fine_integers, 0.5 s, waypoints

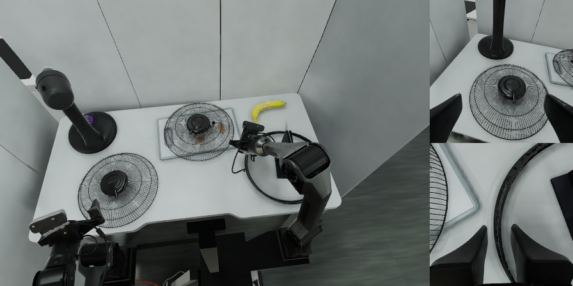R 355 -210 69, 40 -18 -90, -40 -92 0, 26. L 104 344 254, 86 18 -49, 25 -97 7, 100. Camera -145 -38 940, 53 -3 -85, -10 -99 -2
35537,-20973,6875,29111,-6135,6777,2596,10405,34356,25425,-26250,-3918,-15596,9980

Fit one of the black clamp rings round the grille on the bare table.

35343,-20809,2943,29137,-6211,6729,2604,10408,34355,25440,-26245,-3917,-15605,9980
